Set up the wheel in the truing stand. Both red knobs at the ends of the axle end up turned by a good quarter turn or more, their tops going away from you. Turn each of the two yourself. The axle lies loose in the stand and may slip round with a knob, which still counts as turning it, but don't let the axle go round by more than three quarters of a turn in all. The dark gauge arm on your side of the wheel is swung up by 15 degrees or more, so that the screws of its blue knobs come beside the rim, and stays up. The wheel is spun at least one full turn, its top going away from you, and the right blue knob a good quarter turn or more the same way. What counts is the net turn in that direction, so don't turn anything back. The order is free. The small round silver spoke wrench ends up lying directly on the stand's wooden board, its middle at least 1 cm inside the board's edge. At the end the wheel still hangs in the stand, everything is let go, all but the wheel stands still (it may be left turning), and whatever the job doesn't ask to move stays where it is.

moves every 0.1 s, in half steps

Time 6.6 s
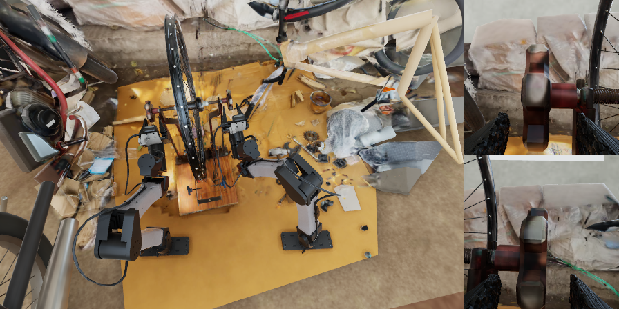C558 R494658401479452585598497522050 L423660385483459590598503520049

L496480499506496501500
L494480499506496501500
R500500500500500500460 L494480499504496501460
R500500500498500500460 L494482499504496501460
R500502500498502500478 L496482499502496500478
R500502500498502500493 L500482500502500502493
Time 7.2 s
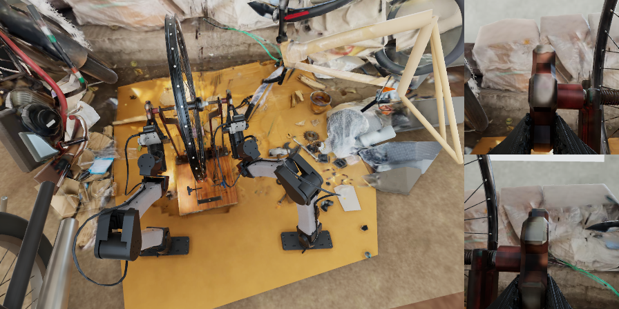C558 R494658401479452585597496522017 L422660384481459589597503522016

R499516506483504494493 L497500506488498500493
R496530512467506490493 L495518509472496498494
R496540512454506484490 L495532509456496496490
R496548512440508480490 L493548507444494495490
R497546508434506477490 L492552503438494494490
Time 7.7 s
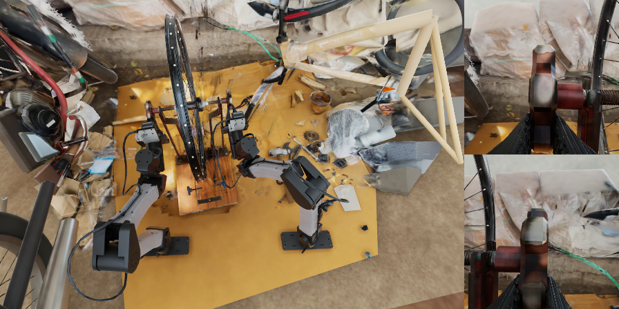C558 R494658400481463591598498520016 L422659384481471594598503521016

R499544504431504475490 L492554497432494493490
R502544500431502475490 L495558493428496493490
R504546497431498473504 L497562490424496492490
R503552494431496473500 L500560488423498490490
R501556490431494471490 L502562484421500490490
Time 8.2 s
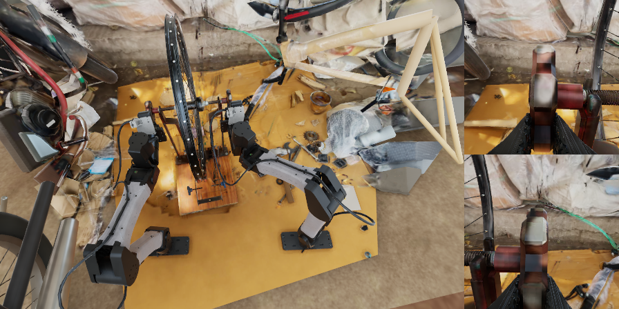C558 R494656400480496598598499520016 L422657383481503598598503519016

R502560488429492471490 L503560480421500490490
R500562484429492471490 L503558478421502488490
R503562480429490471504 L505556474421502488490
R505562476429490471500 L506554471421502488490
R505558474433490473490 L506550469423502486490
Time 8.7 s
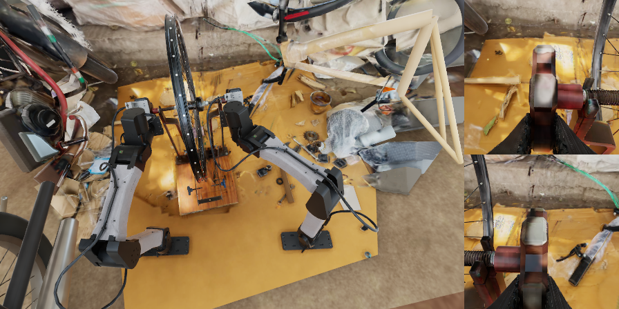C558 R495655399480529594598499521016 L423654383482538591598503518016

R508554471435490473490 L506546467423502486490
R508550471441490476504 L505534474435502488490
R510546471447492477500 L505524480445502489490
R510548471456492478490 L504524482459502491490
R505538474470492484490 L504522484473502492490
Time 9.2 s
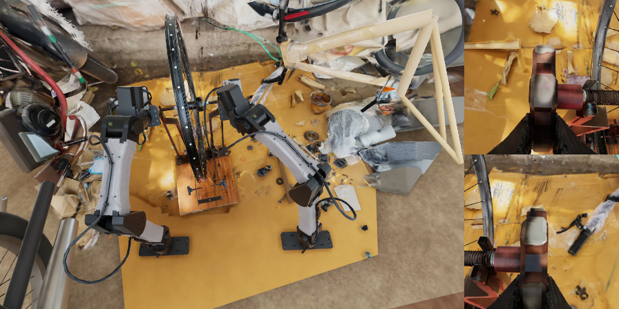C558 R495654399482550585598500521016 L423652384484562577598503517016

R503532480479492487504 L504520486482502496490
R500526484483492490500 L504518488486500496490
R498520486487492492490 L503516490489500494490
R498516488489492493490 L503516492491500495490
R497508490495494495490 L501508494494500497490
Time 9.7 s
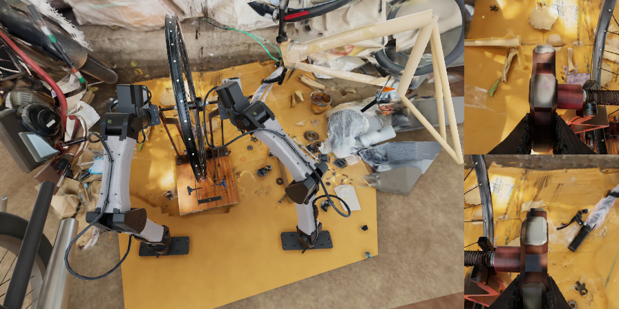C558 R495654399482552583598500521016 L423652384484563576598503517016

R499500494499496496490 L498502498498498500490
R499500494
R497500492499496496504
R497500492
R499500492499496496490
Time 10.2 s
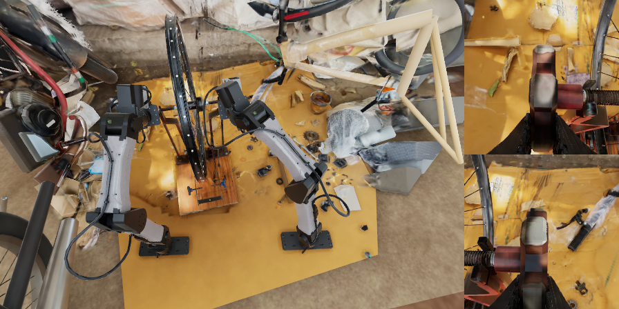C558 R495654399482553583598500521016 L423652384484563576598503517016

R499500492
R497500492
R497500492
R499500492499496496504
R499500492
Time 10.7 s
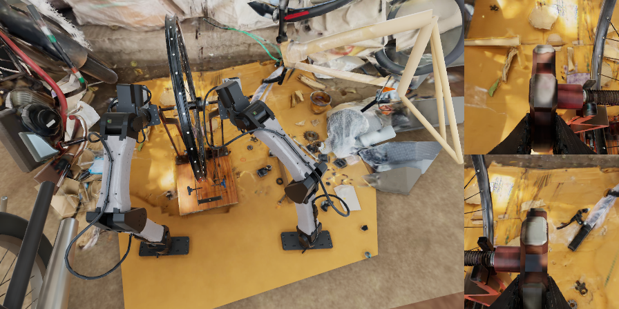C558 R495654399482553583598500521016 L423652384485564576598503517016

R499500492499496496490
R497500492
R497500492499496496504
R499500492501496496490
R499500492501496496494
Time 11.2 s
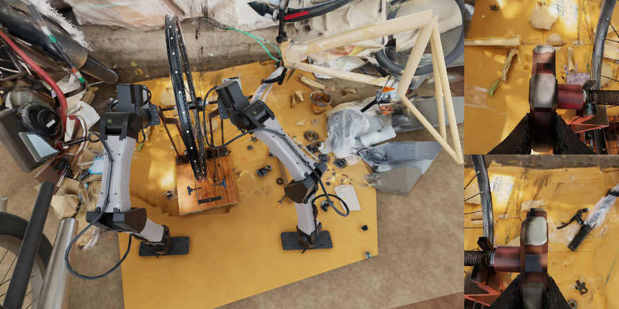C558 R495654399482553583598500521016 L423652384485564576598503517016

R497502494501496496494
R499502494501496496494
R499500492
R497502492
R497502492
R497502494
R499502494
R499502494
R497502492
R499500492
R499502494
R499500494501496496527 L498500500500498500527
R497498494501496496527 L498498500502498500527
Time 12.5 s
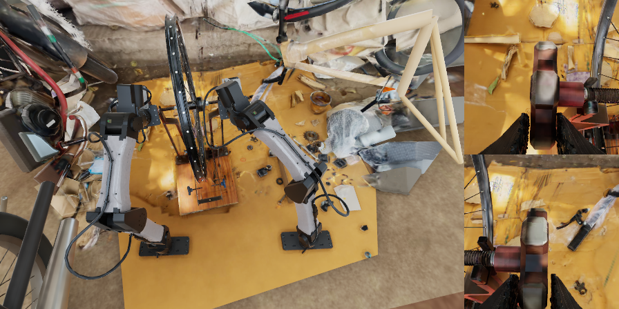C558 R495654399482553583598499521033 L422653383484565574598502519031

R496476498514498504518 L496476512520498505520
R494456501527502512500 L494446529539500509500
R498442498540504515500 L491422535557498513500
R510414487552508521500 L489388537573496515500
R519398476561508526500 L491384521580498518500
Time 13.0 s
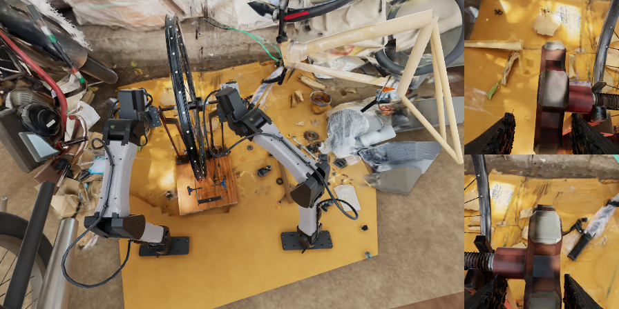C558 R493657401482544588598497522042 L422653384482557580597500523042

R522394471565506529500 L495392507584498521500
R522412469565506527500 L497410494584500521500
R522424473563504526500 L497414492586500523500
R516440474563502524500 L497414492588500523500
R514446474561500524500 L499412492590500524500
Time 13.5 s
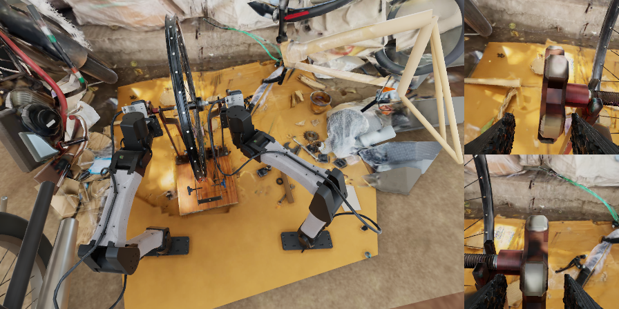C558 R495655399479514597598497521042 L422654381479527594597498522042

R509446475563498524500 L501412490592502524500
R508444473563496524500 L504410488592502524500
R512438471565494525500 L504414486590502524500
R512442469567494525500 L504416484590502524500
R510454473568494523500 L503416476587500525500
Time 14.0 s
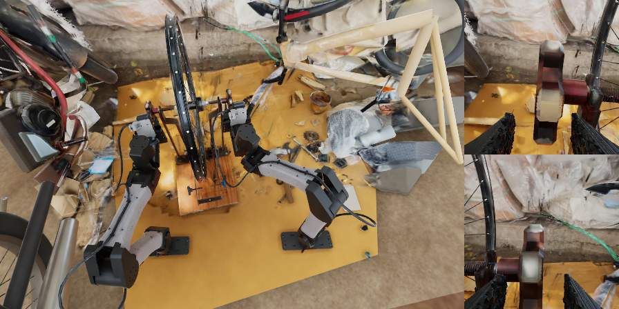C558 R495653398479480596598499521042 L422658382480494598598498520042

R503472476566494517500 L504414470587500525500
R504482482565494514500 L504416468585500525500
R510480483565496512500 L503422464583498525500
R508480485549496510500 L498434466566498523500
R504486482532494504500 L498442466550496521500
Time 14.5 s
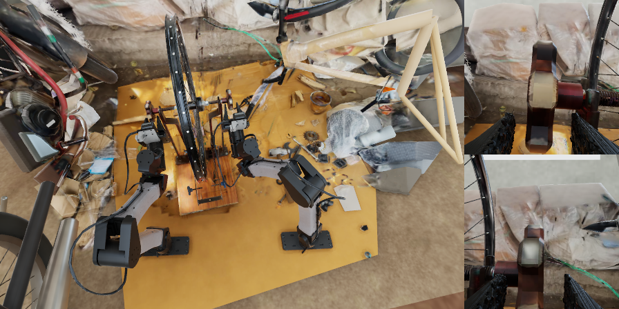C558 R495655400481452585598499521042 L423659385482465592598498519042

R500486484520494501500 L498448466536496519500
R498490488512494500500 L500462472526496517500
R492504497506494497500 L501480478518496516500
R488514502503494494500 L500488484514496516500
R488512502501494494500 L500490484512496516500
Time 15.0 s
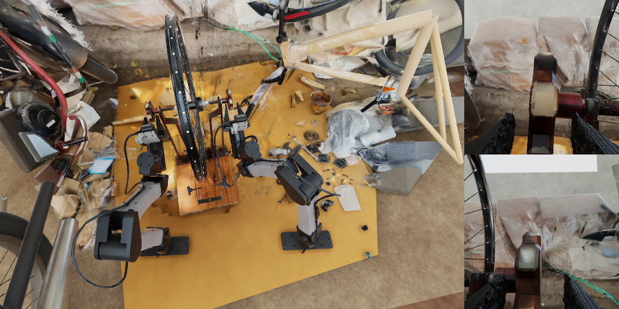C558 R496654399482446583598500521042 L423658385482460590598497519042

R490512503497496494500 L498488484510494515500
R490512501495498493500 L496488483506494515500
R492516503493500493500 L494490485504492513500
R492516503493500493500 L494490485504492513500
R492516503493498493500 L494488483506492513500
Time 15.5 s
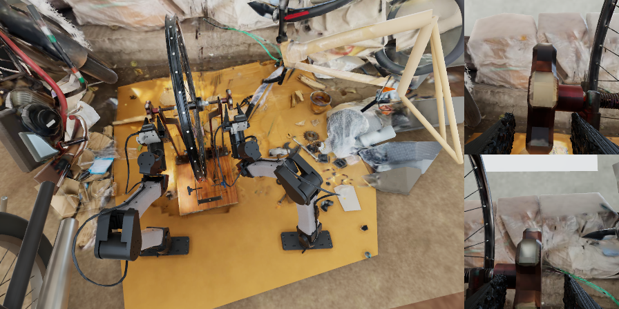C558 R496654399482447583598499521042 L423660386482461590598498519042

R492516501493498493500 L494484483508494513500
R492516501493498493500 L496484481508494513500
R492516503493498493500 L496484481508494513500
R492516503493498493500 L494484481508492513500
R492516501493498493500 L494484481508492513500
R492516503493498493500 L494484481508492513500
R492516503493498493500 L494484481508494513500
R492514501493498493500 L496484481508494513500
R492516501493498493500 L496484481508494513500
R492516501493498493500 L494484481508492513500
R492516503493498493500 L494484481508492513500
R492516503493498493500 L494484481508492513500
R492516503493498493500 L496484481508494513500
R492516503493498493500 L496484481508494513500
R492516501493498493500 L496482483509494511500
R492514501493498493500 L496480483509494511500
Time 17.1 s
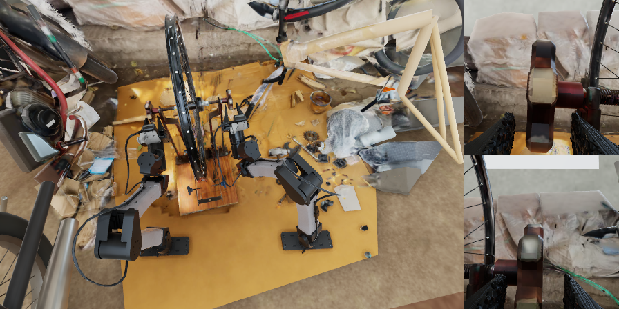C558 R495655400481448584598498521042 L423660386482462591598500519042

R494510499495498495500 L494480483509494511500
R496508498 L496480483509496509500
R499504496 L496480481509496509500
R499504496 L496480483509494509500
R499502496 L494480483509494509500
R499502494 L494480483509494509500
R499502494 L496480483509496509500
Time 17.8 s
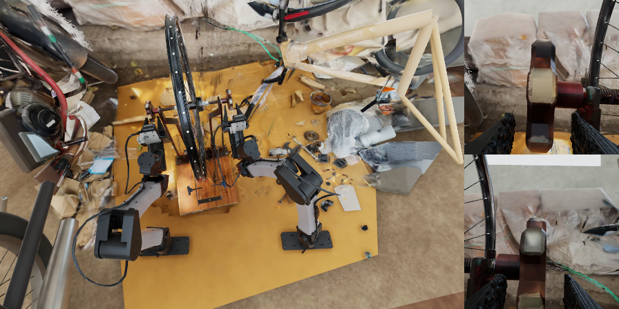C558 R495656400481450584598497521042 L423660386482462591598500520042

R499502496498498498467 L496482483509496509467
R499504496496500498467 L496482483507496509467
R499504496496498498482 L494484483507494509482
R499504496496500499494 L498484484507496507493
R496516501483502494493 L495500491491494505493
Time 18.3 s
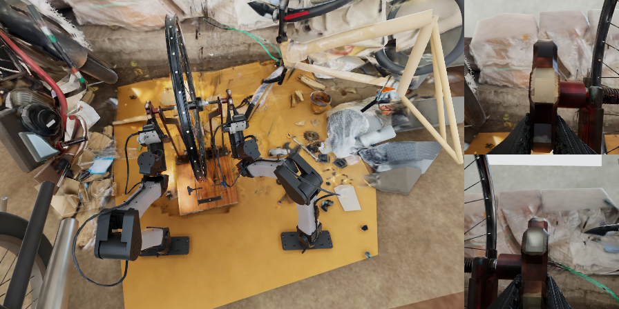C558 R495656400480450584598497521017 L422660386481462591598501521016

R495530509467504490493 L494518497477494503494
R498536512453506486490 L494534499462494501490
R498546516442508480490 L492548501450492498490
R499546510436504478490 L492552499442492496490
R499544506435504475490 L490554497436492496504
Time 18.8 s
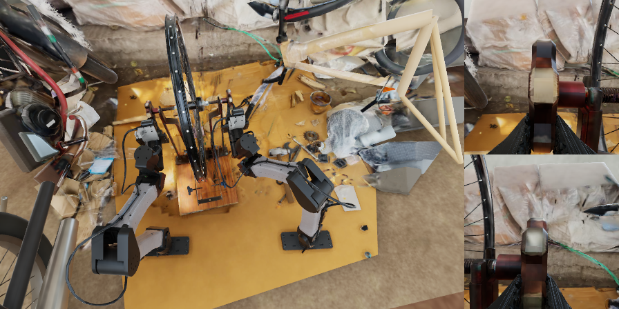C558 R495656400481468593598498520016 L422659385481478596598503520016

R500544502433502475504 L493556493430494495500
R502544500433500475490 L493560491426494494490
R500550498433498473494 L498560488424496492490
R499556496433496471494 L498560484424498492504
R497560492431494471494 L501558480424498492500
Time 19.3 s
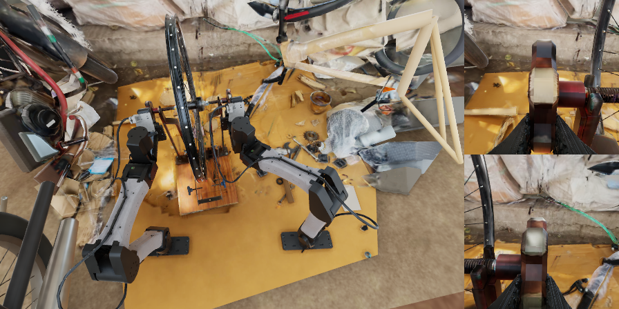C558 R495654400480501598598499520016 L422657384481512598598503518016

R497562490431492471490 L501556476425500490490
R500562486431492471490 L501554474425500490490
R503562480431490471504 L502552470425500488504
R503558478433490473500 L506548469425502488500
R505554476435492473490 L506546467425502488490
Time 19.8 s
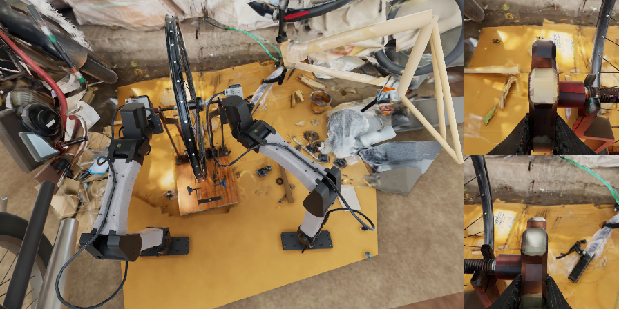C558 R495653400480532593598499521016 L423655383483546587598503518016

R505552476441492476490 L505532476437502488490
R507550475449492477490 L504520484451502490504
R507550475458492478504 L504516488465502491500
R503540478468492484500 L503516490476502495490
R500532484476492487490 L503516492486502496490
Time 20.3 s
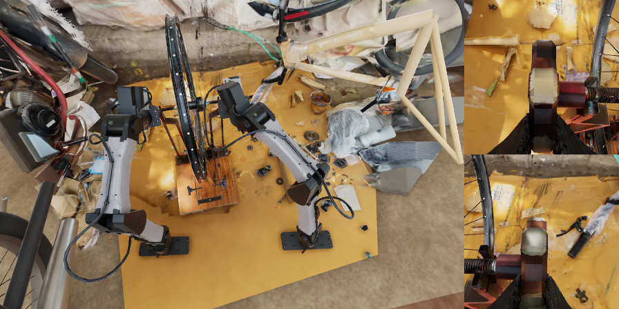C558 R495653400482548586598500521016 L423653384485563576599503517016

R498526486481492489490 L503516492490500497504
R498522488485492490504 L503514494492500497500
R495516491487492492500 L503514494492500497490
R497508494493494493490 L500506498496498499490
R497500496499496496490 L496500501500498500504
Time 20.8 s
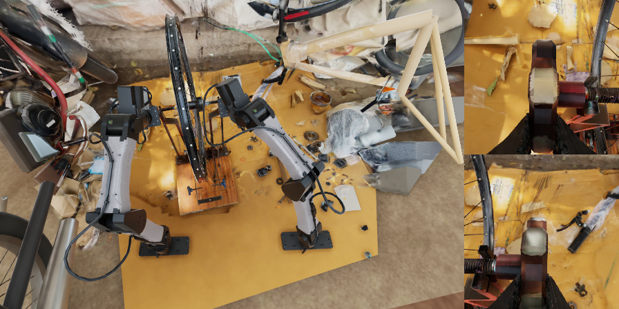C558 R495652400482552583598500521016 L423653384485564575599503517016

R497500496501496496504
R497502496 L498500502500498500490
R497502496499496496490
R497502496 L498500502500498500504
R497502496499496496504
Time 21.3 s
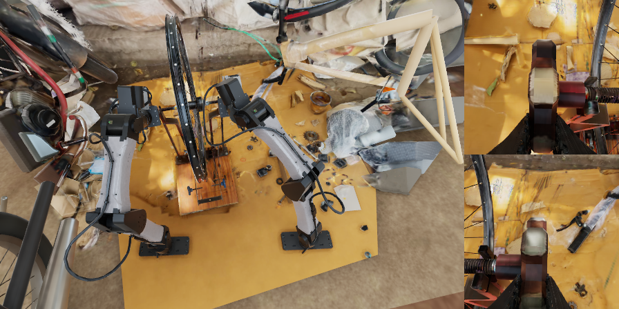C558 R495652400482553583598500521016 L423653384485564575599503517016

R497500496 L498500502500498500490
R497500496501496496490
R497502496 L498500502500498500504
R497502496501496496504
R497502496 L498500502500498500490
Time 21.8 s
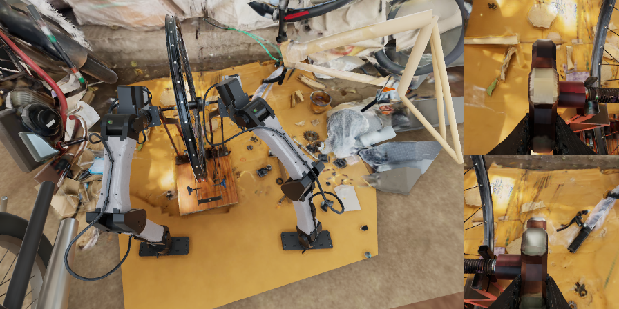C558 R495652400482553583598500521016 L423653384485564575599503517016

R497502496501496496490
R497502496 L498500502500498500504
R497502496501496496504
R497502496 L498500502500498500490
R497502496501496496490
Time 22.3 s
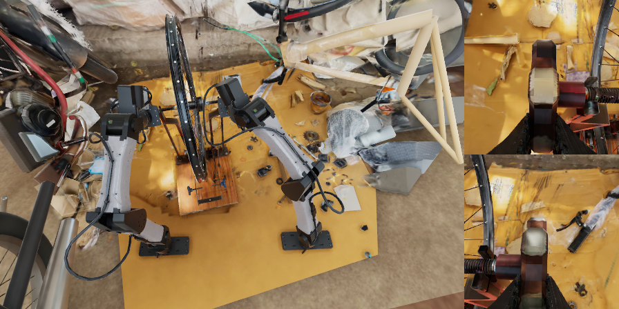C558 R495652400482553583598500521016 L423653384485564575599503517016

R497502496 L498500502500498500504
R497502496501496496504
R497502496 L498500502502498500490
R499502496501496496490
L498500502502498500504
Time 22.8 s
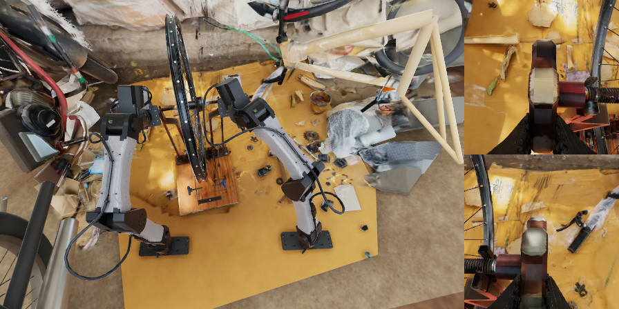C558 R495652400482552583598500521016 L423653384485564575599503517016

R501500496501498496531 L498500500502498500525
R499500496501498496531 L498498498502498500524
R505476478506500501522 L499478478501498504516
R511452463513506508500 L501456460505500509500
R505436448516498516500 L514428453515508506500
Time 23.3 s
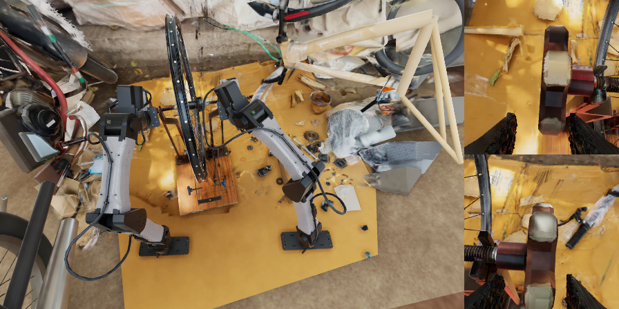C558 R494656398483555582597495524046 L422652381483567573598501521039

R502406440523494527500 L530410455524516503500
R504398454524494531500 L533416462524520501500
R511434475519490527500 L538406469537524497500
R515484494512484520500 L546402474545530494500
R515530506503480510500 L553416467547536494500
